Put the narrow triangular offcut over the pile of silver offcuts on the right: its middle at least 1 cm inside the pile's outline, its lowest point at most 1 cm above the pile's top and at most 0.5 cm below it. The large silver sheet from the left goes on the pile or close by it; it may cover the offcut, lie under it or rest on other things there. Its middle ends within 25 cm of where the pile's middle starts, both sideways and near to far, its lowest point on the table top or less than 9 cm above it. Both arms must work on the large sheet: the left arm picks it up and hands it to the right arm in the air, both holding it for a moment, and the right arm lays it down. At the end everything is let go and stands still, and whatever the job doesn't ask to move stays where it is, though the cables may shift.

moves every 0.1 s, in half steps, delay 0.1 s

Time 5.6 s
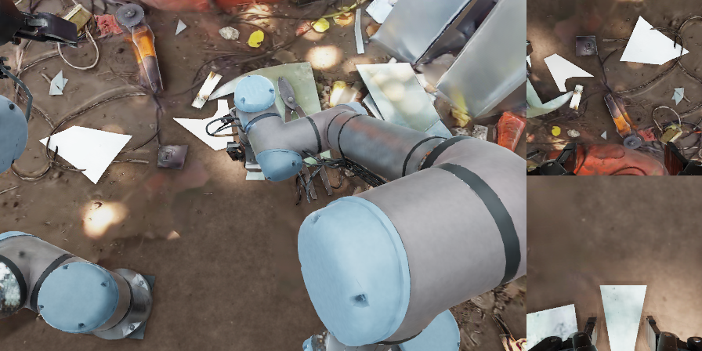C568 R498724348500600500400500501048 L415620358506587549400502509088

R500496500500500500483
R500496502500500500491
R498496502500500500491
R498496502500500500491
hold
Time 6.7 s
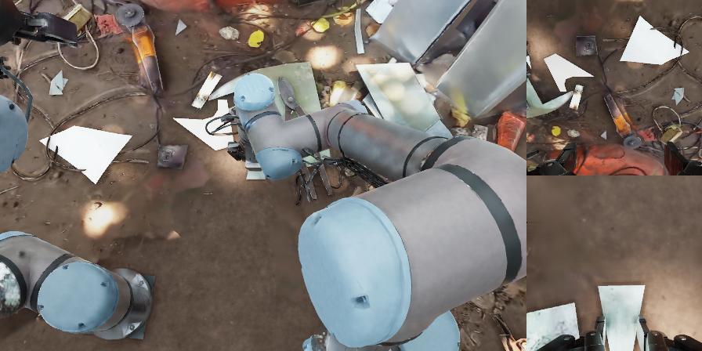C568 R498723349500600500400500501035 L415620358506587549400502509088

R517442509 L481536512487514493460
R533412515 L471554518481522489490
R565386533 L456582526471534484465
R592368547 L444604533464542479480
R628384564 L433620540458550473493
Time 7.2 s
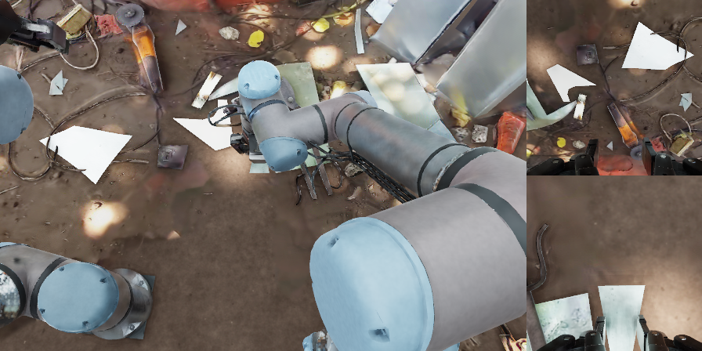C568 R502713350500600500400500501035 L412627360513590541402507517048

R657404580 L425632544453556470493
R680436590500502500490 L419640545451558466500
R694462597 L416644547449560466500
R703480600 L415646545449560464500
R707490602 L413646545447560466500
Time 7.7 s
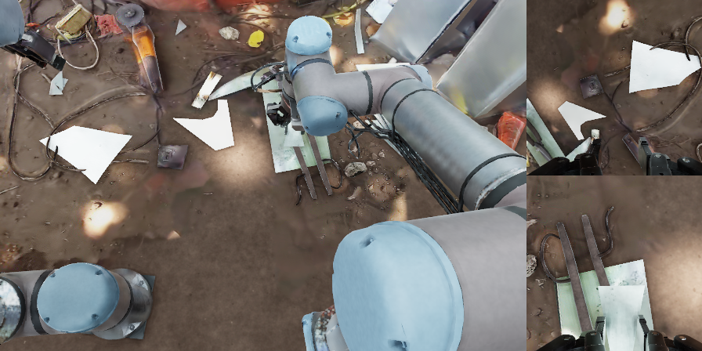C568 R525700362500600500400500502035 L401647366534594510413527540041

R709498603500502500490 L413646545447560466500
R709502603 L413646545447560466500
R709504603 L415648545447560466500
R709504603500504500490 L417650543447560466500
R709516601 L421654541447562466500
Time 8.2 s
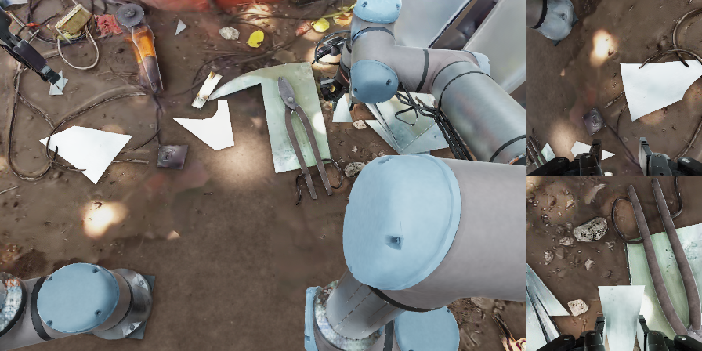C568 R555699378500600500400500503035 L388669374546584472435554553041

R707526602 L425658538447562466500
R686558589 L434662531447560466500
R663586579 L442666527449558468500
R627606562 L455652520454552472500
R598616546 L465638515460546475500
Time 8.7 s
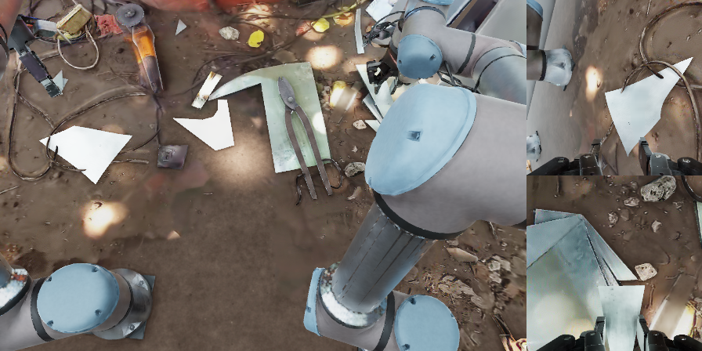C568 R584704393500600500400500504035 L378693379544563437463577551041

R565600531 L477608508468536480500
R542580519 L484582505477526486500
R523554510 L490554503485516491500
R512534503 L494532502492510495500
R506520502 L496518502496506498500
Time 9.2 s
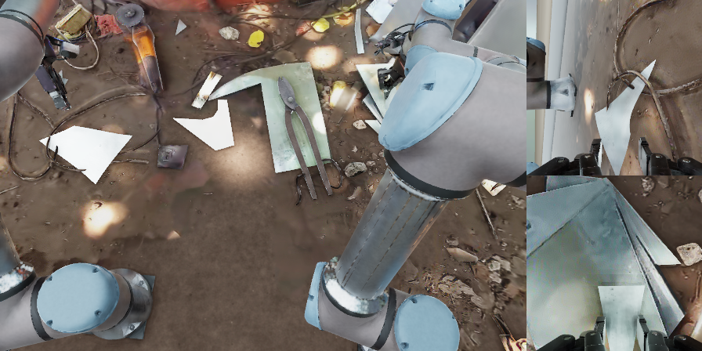C568 R593718398500600500400500504035 L374708380537548421479588544041

R504512498 L498508500
R504510498 L500504500
R502508498
R502506498
R502504498
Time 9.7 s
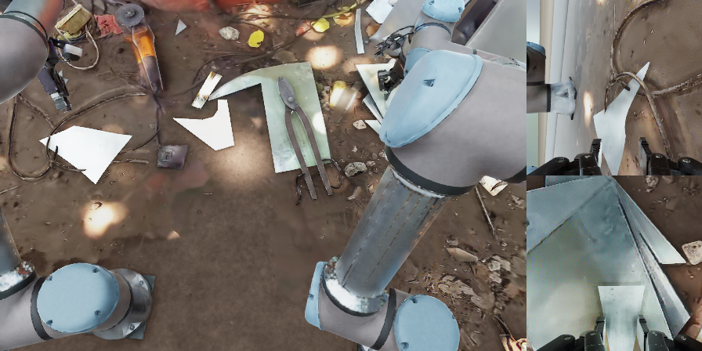C568 R594719398500600500400500504035 L374709381536547419481588543041

hold
hold
hold
hold
R500498500500500500518 L502510494
R500498500500500500518 L505518486
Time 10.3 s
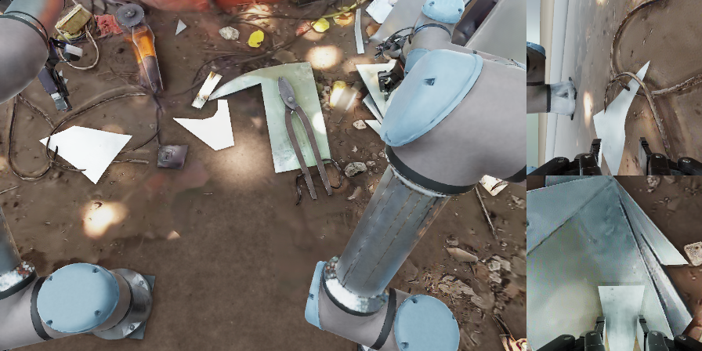C568 R594720398500600500400500504035 L374710381535547419481588543041

R500488500500500500518 L513532467
R500478500500500500518 L522540450
R494452498500500500515 L529532435
R490424497 L532524427
R470398480 L531514431
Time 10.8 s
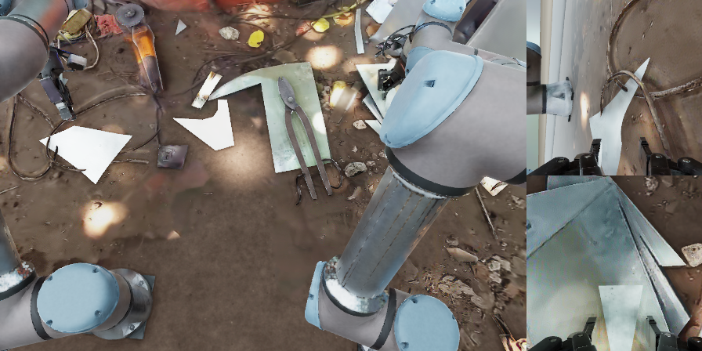C568 R594718397500600499400500504053 L376714375535547419481588543041

R451376468 L527506438
R441374461 L521502456
R438378459 L514498471
R447402464 L507498485
R457426469 L503498492
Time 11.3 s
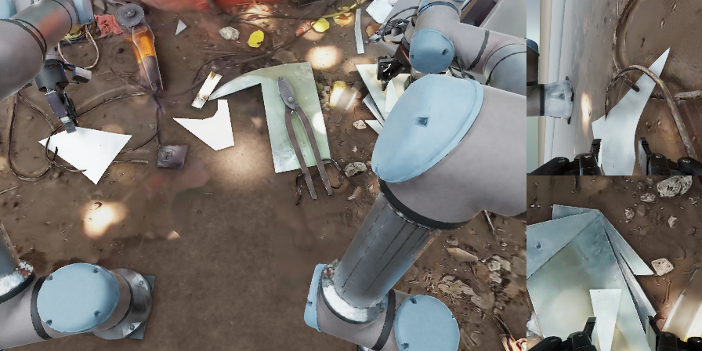C568 R588701393500600500400500504053 L380716367535547419481588543041

R470452480 L502498498
R481472487
R489484493
R494492496
R496494498
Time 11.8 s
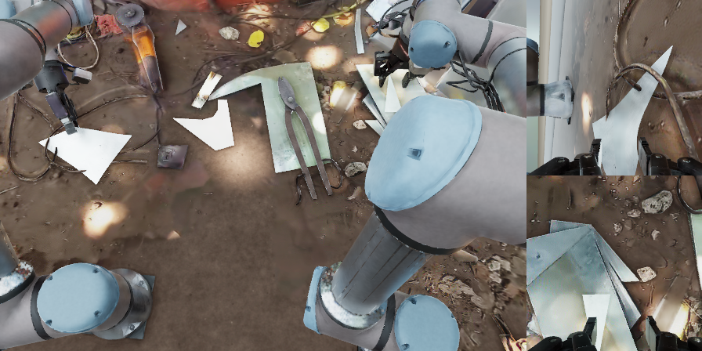C568 R584694390500600500400500504053 L380716366536547419481588543041

R496496500
R496498500
hold
hold
hold
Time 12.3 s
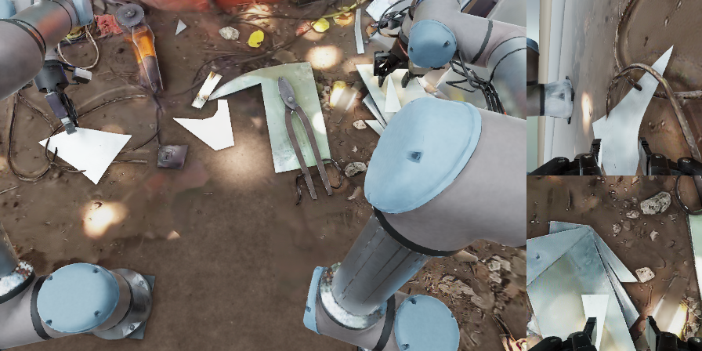C568 R583693390500600500400500504053 L380715366536547419481588543041

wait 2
R496498498502502504492 L500492500500500500460
R490496495505504508492 L500486500500500500460
R477492488511508515492 L500476498500500498460
R466490481516512523490 L502466498
R447484470525520534500 L522452494500500500472
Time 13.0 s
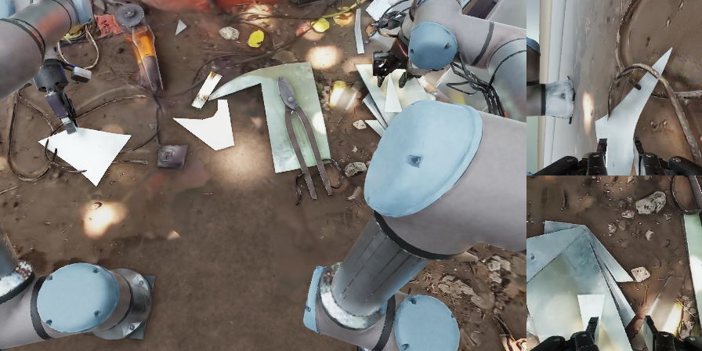C568 R582693390497600502400497506047 L380714366536547419481588543021

R431480463532524546500 L543440488500500500486
R416474457536528553500 L582422491498496498500
R408470453541532561500 L616408495496492496500
R404468450543532563500 L644398514491484493500
R399466448545534565500 L663394531487478491497
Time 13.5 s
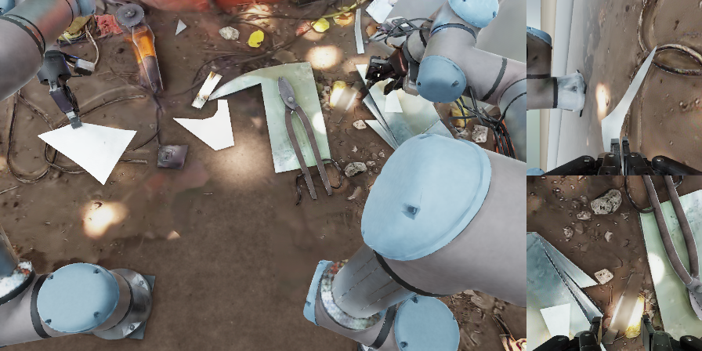C568 R571690384475595520405472515043 L388705366537546420481589542004

R399466448546534567500 L676396546485472489497
R399464446546534567500 L685400557483468487497
R399464446546534567500 L694412561483468487497
R399464446546534567500 L698422562483468487497
R403464448543532565500 L703438560485470489497
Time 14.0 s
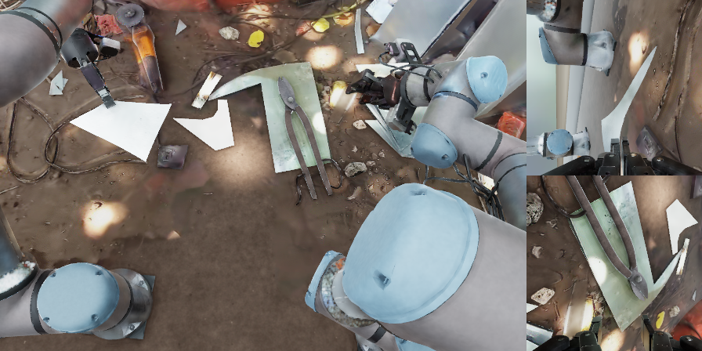C568 R556685377451574547425437520043 L415690373551538423481593533004

R407464447541532561500 L707450557485470489497
R418468452537528555500 L711462555485472489497
R426472456534524549500 L713472553487474489497
R436476459527520542500 L715478551487474489497
R443478462525518536500 L717484549487476491497
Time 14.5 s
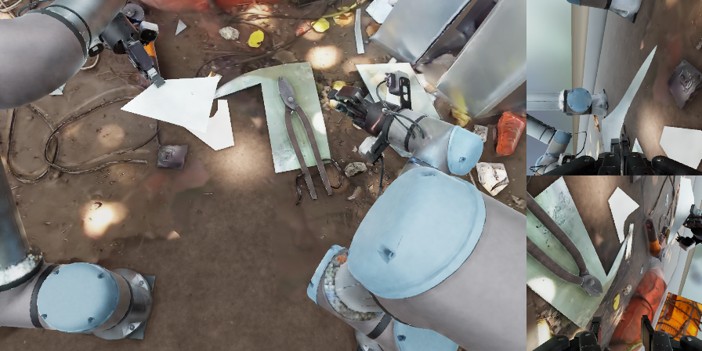C568 R542680370443545569450414514043 L446682381564529429482596523004

R449480466523516532500 L717488549487476491497
R453482470521514530500 L715488549487476491497
R456484471518514529500 L696490544487478491497
R458486473518512527500 L680492542489480493497
R462488477514510523500 L641494531492484495497
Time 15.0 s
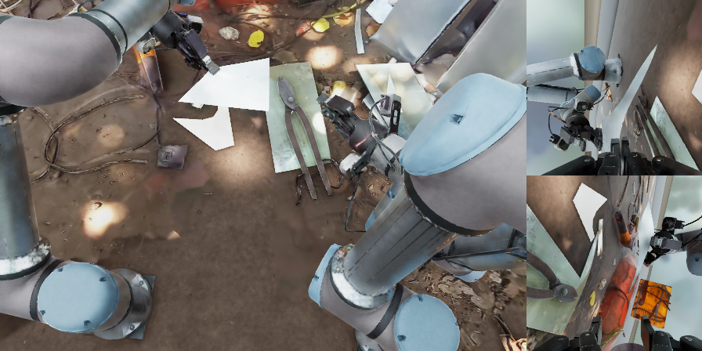C568 R535677366443526578467406507043 L478680389574521436485598515004

R468492480514510521500 L608496523494488495497
R477494486509506515500 L569498514496492496497
R487498491507504509500 L541500509498496498497
R494500495502502506500 L520502504
L510502503
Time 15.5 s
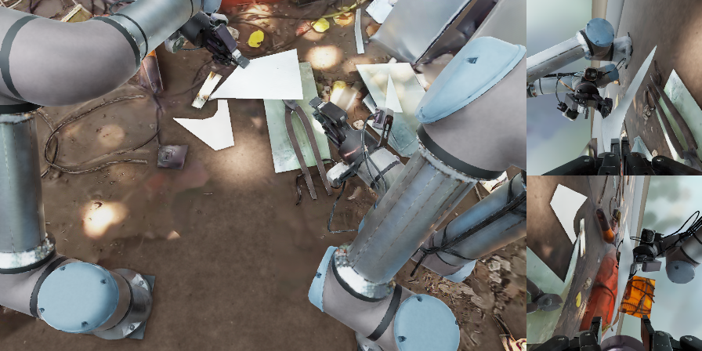C568 R531675363444515582476403502043 L493679392578518440486598511004

L504502502
hold
hold
hold
hold
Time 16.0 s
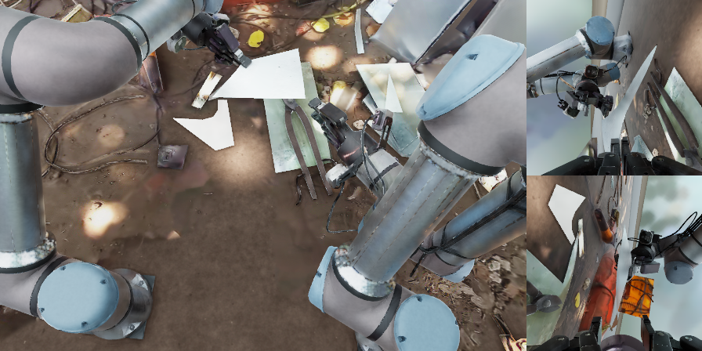C568 R531676363445515582477403502043 L494679392578518440486598511004

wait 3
R489504507
R477506516502502500500
R457512540
R443514561
R443514567
R447512564
R462508547
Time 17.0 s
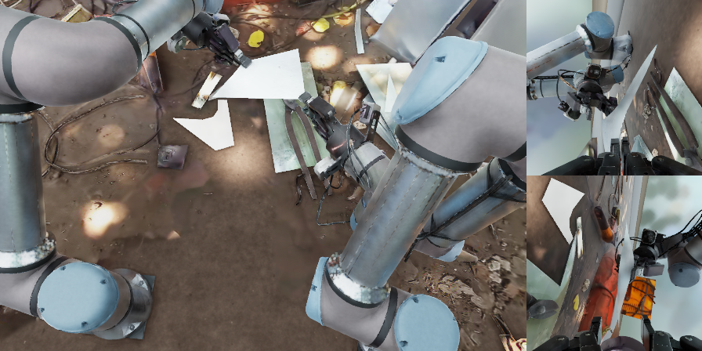C568 R525678369445514582477403502043 L494679392578518440486598511004

R476504530
R487502517
R493500509
R496500504
hold
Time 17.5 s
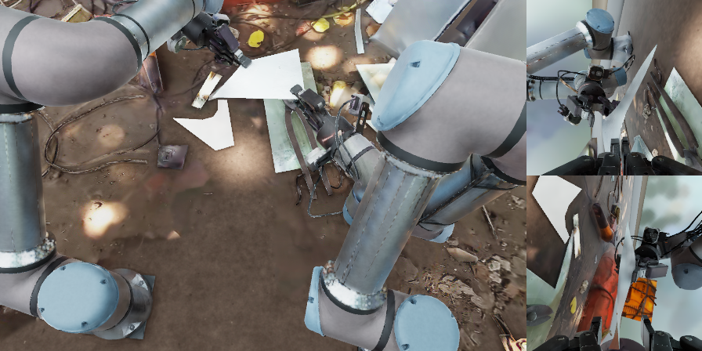C568 R521678374445514583477403502043 L494679392578518440486598511004

hold
hold
R500500500500502500460
R500500500500502500460
R500500500500502500460
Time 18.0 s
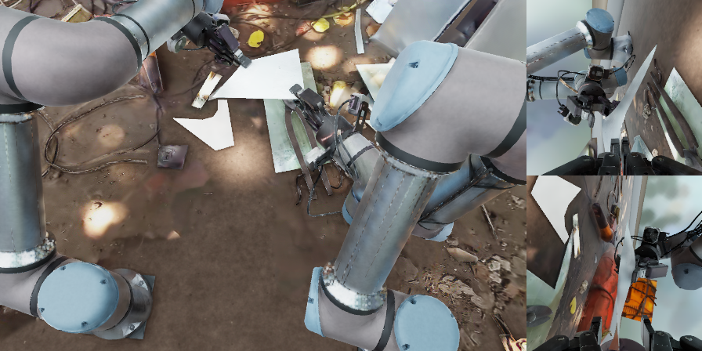C568 R521678374445514583477403502043 L494679392578518440486598511004

R500500500
R500500502500500500465
R498500502500500500480
R498500500500500500494
R500500500500500500495
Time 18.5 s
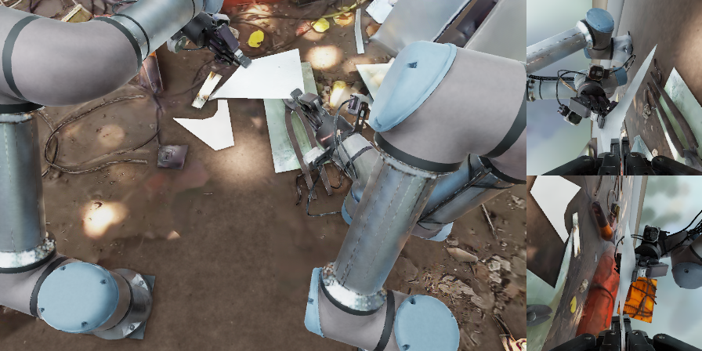C568 R521678374446514583477403502005 L494679392578518440486598511004

R500500500500500500495
hold
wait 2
L500500500500500500540
L500500500500500500540
L489498509500500500540
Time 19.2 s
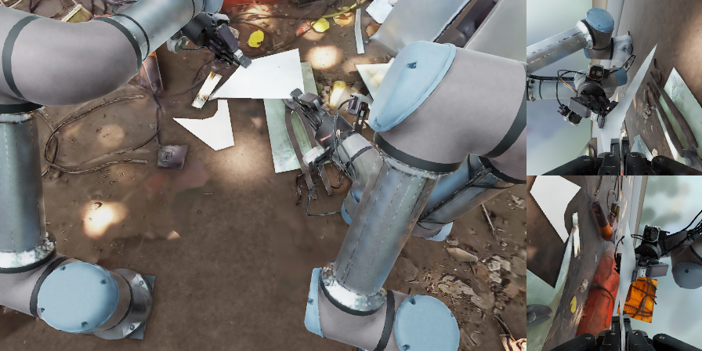C568 R521678374446514583477403502005 L494679392578518440486598511004

L479496518500500500540
R514500501 L440488533502500504531
R528500500 L405486546505500508517
R568502499 L371484539514500519500
R602502498 L348482528520500526500
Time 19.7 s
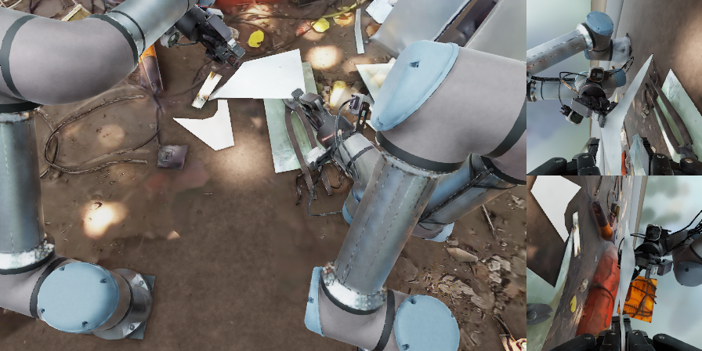C568 R522678374446514583477403502005 L489677396578519440485598512045

R648512498494504498495 L363486517520500528500
R682520497492508497495 L384484509520498526500
R706530495485512493495 L420492504514498519500
R718536494483516493495 L452496502509498511500
R724542492481520491495 L472498500504500506500
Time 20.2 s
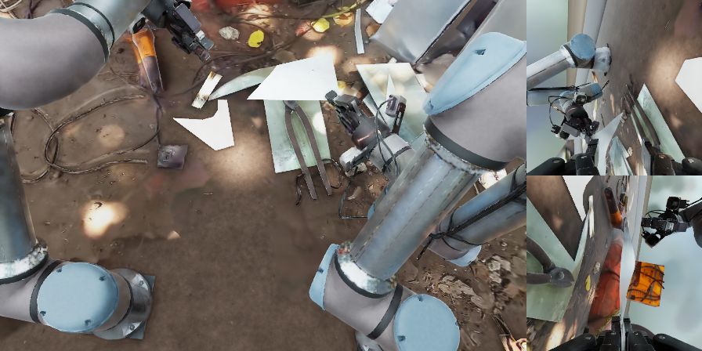C568 R544681374449519584476403506005 L470675398574534443473594521047

R728546492479520492495 L486500501
R728552490479522492495 L492500501
R726558490479520490495 L496500500
R716578489481518491495
R704594492485514493495
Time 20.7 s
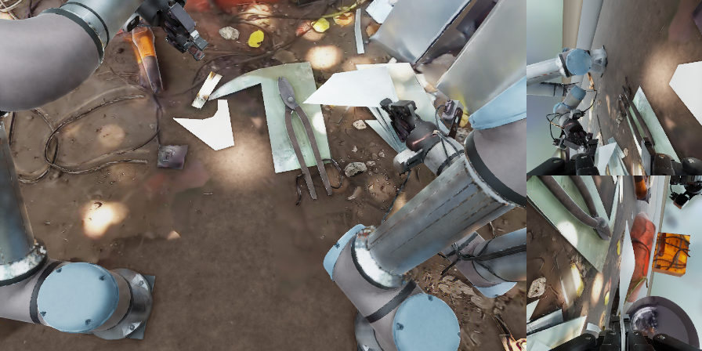C568 R579689374459530586473406520005 L468675398574536443471593522047

R670604492490510495495
R638606493494506496495
R594592494
R558574495
R532550497
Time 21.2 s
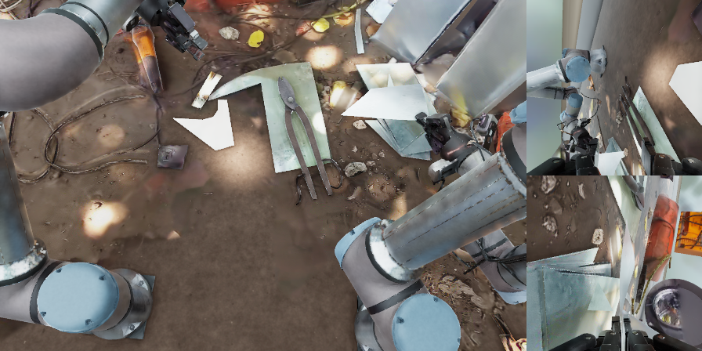C568 R603703373464536586471408526005 L468675398574536443471593522047

R516530499
R508516499
R504508500
R504504500
hold
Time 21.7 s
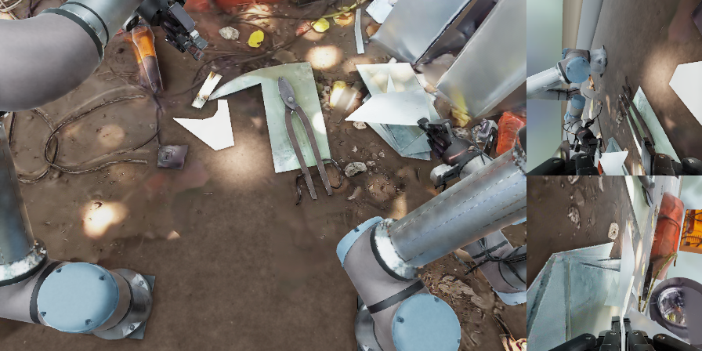C568 R606708372464536586471408526005 L468675398574536443471593522047

hold
hold
hold
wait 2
R500498500500500500540
R500498500500500500540
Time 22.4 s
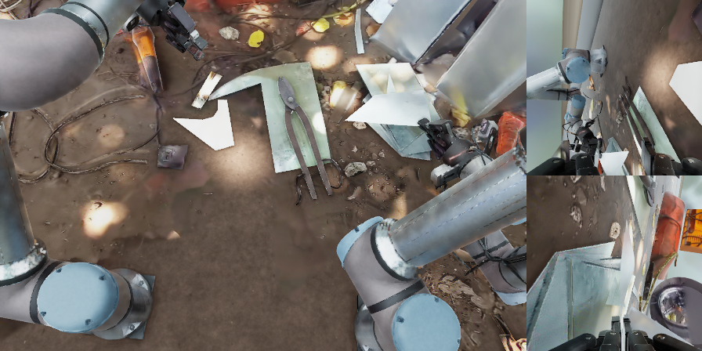C568 R606708372464536586471408526005 L468675398574536443471593522047

R500498500500500500540
R500498498500500500540
R503502490496500498532
R508506479490500495518
R515512461481500491500
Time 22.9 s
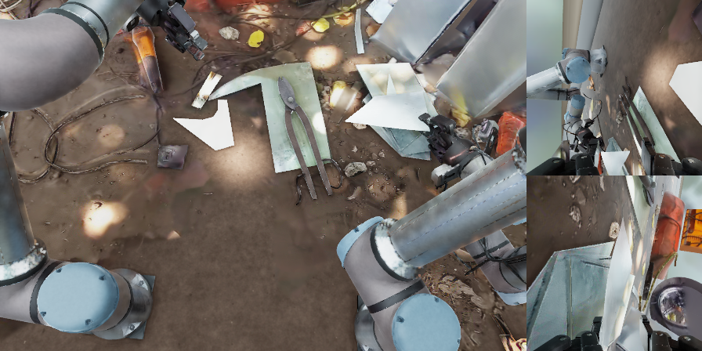C568 R606708372464536586471408527043 L468675398574536443471593522047

R522516444473500488500
R530510423475500490500
R535504409479500492500
R523470410486500495500
R509438417492500497500
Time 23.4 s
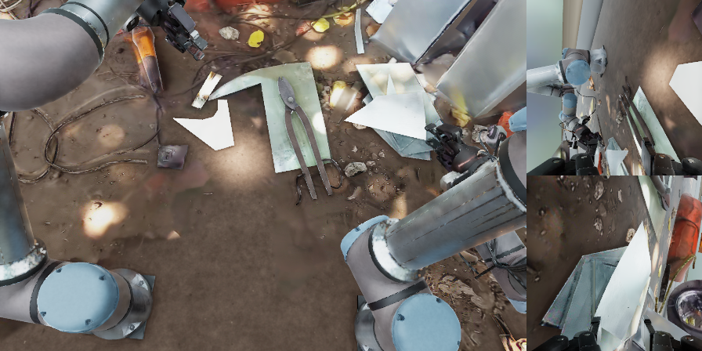C568 R610709363467548581466413537044 L468675398574536443471593522047

R492406428
R481382437
R478392452
R479408462
R484438475
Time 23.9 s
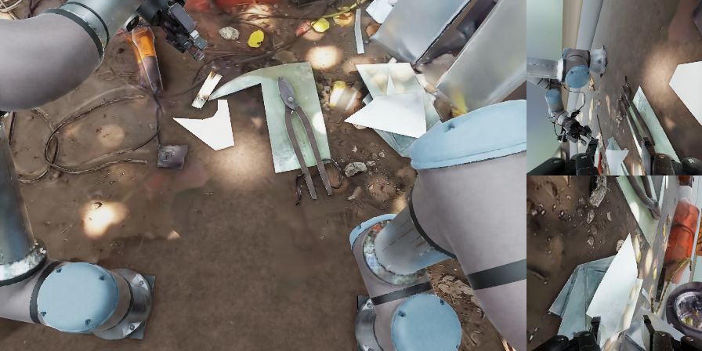C568 R610696353467550580466415539044 L468675398574536443471593522047

R491462485
R495480492
R498490496
R500496498
hold
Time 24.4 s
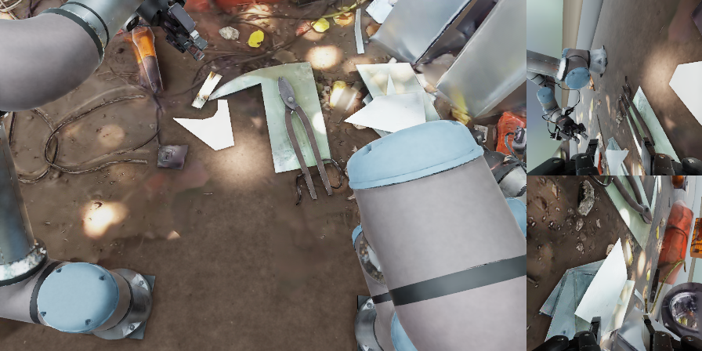C568 R608690350467550580466415539044 L468675398574536443471593522047

hold
hold
hold
hold
hold
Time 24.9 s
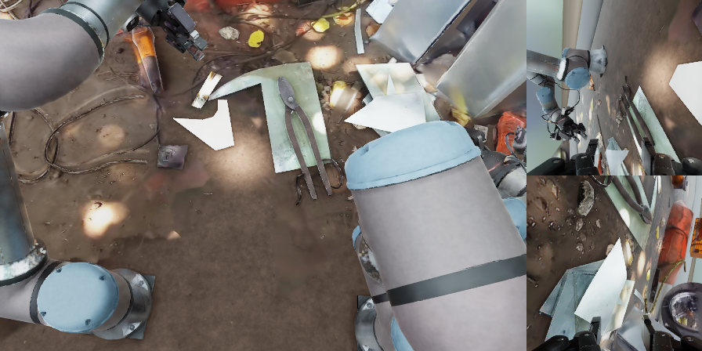C568 R608690350467550580465415539044 L468675398574536443471593522047

hold
hold
hold
hold
hold
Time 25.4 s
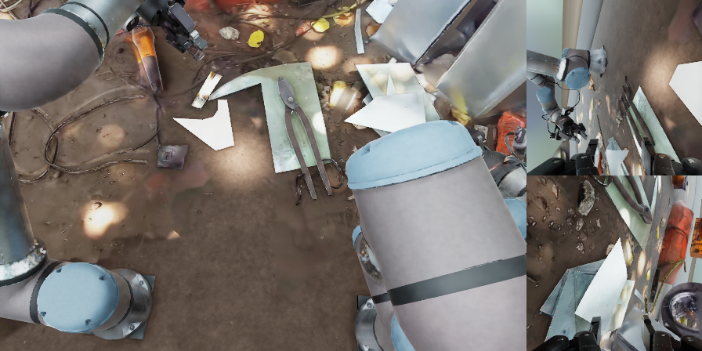C568 R608690350467550580465415539044 L468675398574536443471593522047

hold
hold
hold
hold
hold
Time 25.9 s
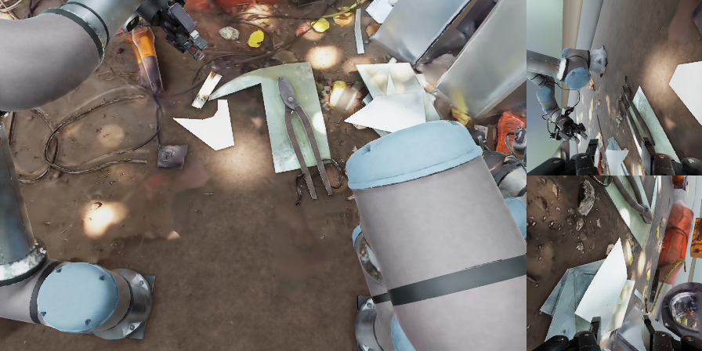C568 R608690350467550580465415539044 L468675398574536443471593522047

done
